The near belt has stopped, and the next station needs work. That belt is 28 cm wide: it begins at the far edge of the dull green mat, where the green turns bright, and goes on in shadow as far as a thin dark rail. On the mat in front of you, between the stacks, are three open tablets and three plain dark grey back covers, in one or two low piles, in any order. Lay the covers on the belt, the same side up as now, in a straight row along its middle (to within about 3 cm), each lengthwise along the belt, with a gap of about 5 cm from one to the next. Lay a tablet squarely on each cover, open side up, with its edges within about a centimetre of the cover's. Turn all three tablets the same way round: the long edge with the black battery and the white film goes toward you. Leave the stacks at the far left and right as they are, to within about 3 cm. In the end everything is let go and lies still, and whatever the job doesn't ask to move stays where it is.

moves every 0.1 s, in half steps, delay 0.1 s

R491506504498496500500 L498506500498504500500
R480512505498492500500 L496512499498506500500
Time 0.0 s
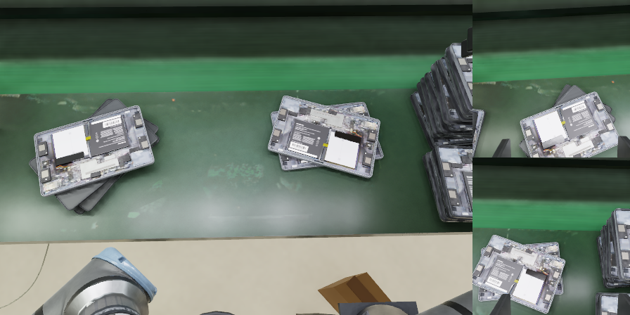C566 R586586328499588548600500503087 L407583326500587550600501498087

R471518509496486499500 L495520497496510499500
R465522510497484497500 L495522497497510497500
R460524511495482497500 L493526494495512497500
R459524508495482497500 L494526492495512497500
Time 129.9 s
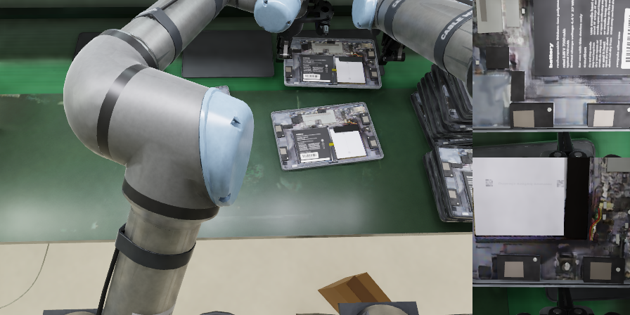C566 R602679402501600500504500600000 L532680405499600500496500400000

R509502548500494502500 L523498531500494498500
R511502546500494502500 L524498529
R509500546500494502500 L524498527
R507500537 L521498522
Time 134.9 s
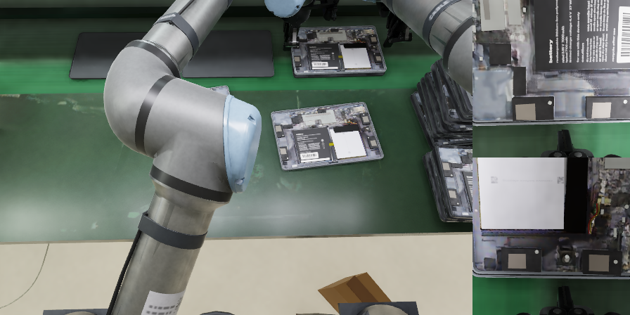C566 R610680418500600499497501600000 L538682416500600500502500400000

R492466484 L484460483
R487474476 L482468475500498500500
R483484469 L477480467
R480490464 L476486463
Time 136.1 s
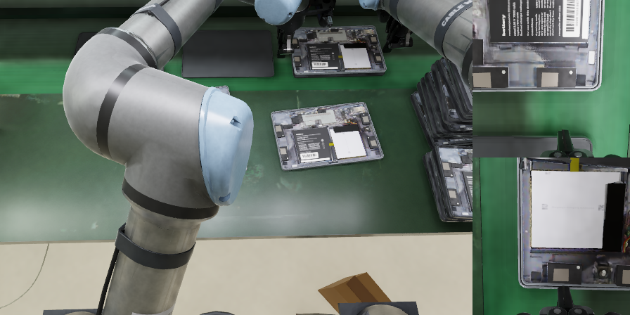C566 R604675407500600500496500600000 L532677403500600499505499400000

R482500458 L476496455500498500500
R482500458 L476496455
R484500459500496500500 L478496455
R484498459 L478496455502496500500
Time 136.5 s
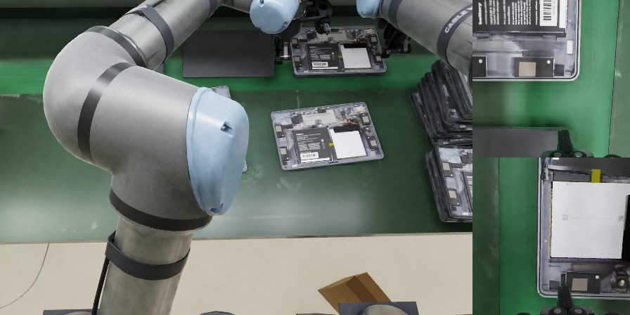C566 R602675402500600500495500600000 L529677397500600499505499400000

R484498459 L480494456
R484498459 L481494454
R484500459 L483494452
R485500459 L483496452
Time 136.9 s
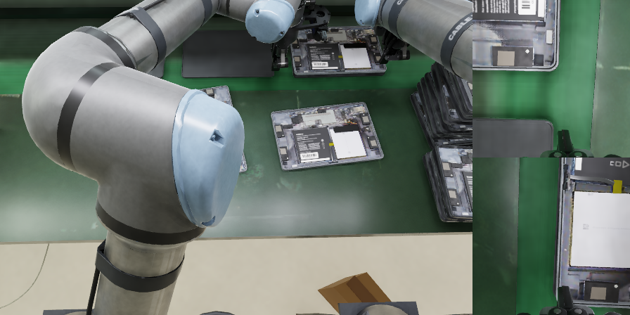C566 R600675397500600500494500600000 L527676392500600500507500400000

R486500457500498500500 L483496452
R486500457 L483496452500498500500
R488500458 L485496453
R488500458 L485496453
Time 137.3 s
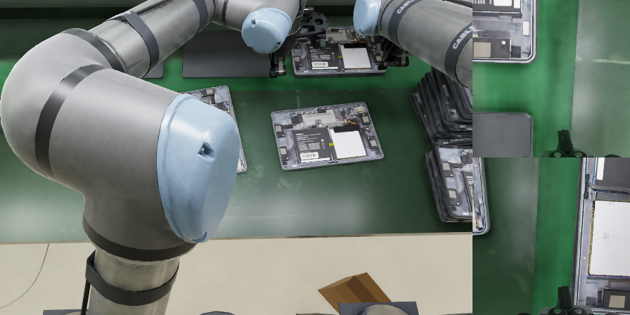C566 R598675392500600500493500600000 L526676387499600500507500400000

R488500458500498500500 L485498453
R488502458 L485498453500498498500
R488502458 L487498453
R488502458500498500500 L487500451
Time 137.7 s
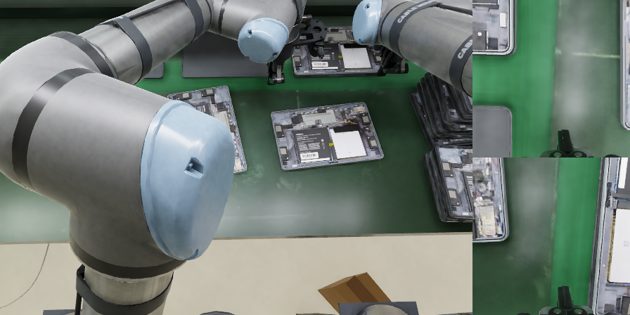C566 R597675387500600500492500600000 L524677381500600500508500400000

R490502458 L489500452500496500500
R490502456500496500500 L489500452
R492504457 L490500450
R492504457 L489500452
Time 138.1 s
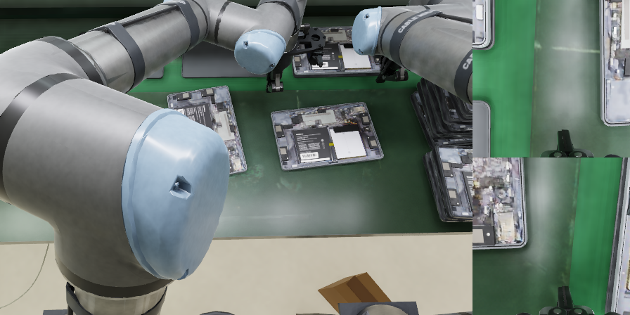C566 R596675382500600500491500600000 L523677375500600500509500400000

R492504457 L489500452
R492504457 L489500452
R492504457 L489500452500498500500
R492502457500498500500 L492500451
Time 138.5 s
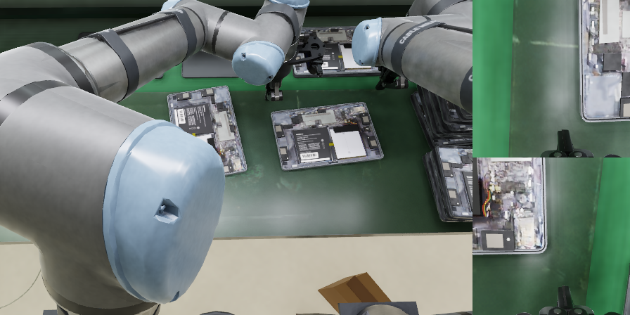C566 R595676376500600500490500600000 L522677369500600500510500400000

R495502455 L492500451
R495502455 L492500451
R495504455 L494500451500498498500
R495504455500498500500 L494500451
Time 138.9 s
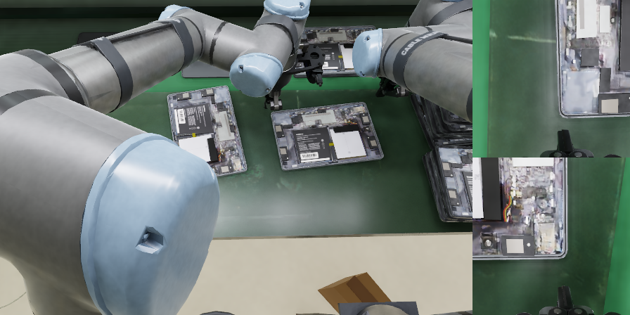C566 R594676371500600500490500599000 L522678363500600500510500401000

R497504456 L494500451
R496504458 L496500451500498500500
R498502458500498500500 L495500453
R497502462 L497500456
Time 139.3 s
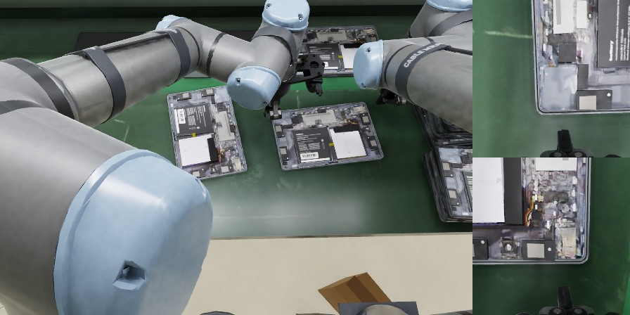C566 R593677366500600500489500599000 L521678357500600500511500401000

R498502467 L497500462500498500500
R500502469 L496500466
R499502473500498500500 L498498468
R501502473 L497498470
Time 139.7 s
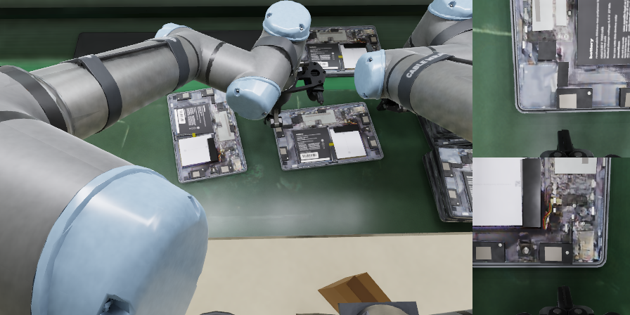C566 R593677362500600500489500599000 L521678353500600499512499401000

R500502475 L497498472
R500502477 L498498475500498500500
R499502479 L498498477
R500504484 L499502479
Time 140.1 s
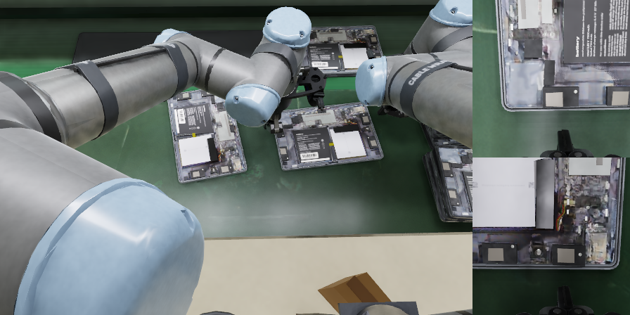C566 R593677359500600500488500599000 L521678350500600499512499401000

R500506485 L498504483
R499508487500498500500 L498506485
R500508490 L497506487
R500508490 L497506489
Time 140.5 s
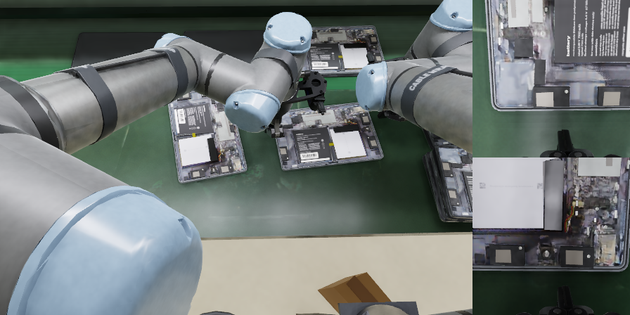C566 R593678357500600500488500599000 L521679348500600499513499401000

R500506492 L498504491
R500506492 L498504491
R500506494 L498504493
R500506494 L498502493
